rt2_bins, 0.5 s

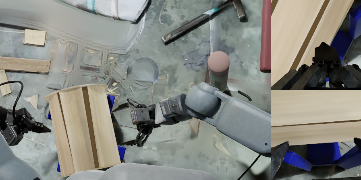R 214 101 204, -28 81 -52, 95 31 -3, 101. L 183 297 242, -11 -75 -65, -64 55 -53, 0. Camera 106 31 1441, 18 2 -98, 10 -99 0

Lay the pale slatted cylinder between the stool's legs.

0 121 109 128 131 123 127 5 124 150 136 128 128 129 197
